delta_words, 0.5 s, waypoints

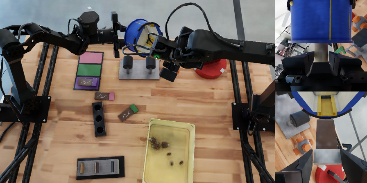R 125 639 403, -6 80 60, 42 -52 74, 37. L -27 695 531, 97 16 20, -2 81 -59, 30. Camera 863, -1 93 37, 100 1 0

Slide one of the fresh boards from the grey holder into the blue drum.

R left 5 down 1 away 7 tipaway 0 close 37 L right 0 tipaway 0 close 30
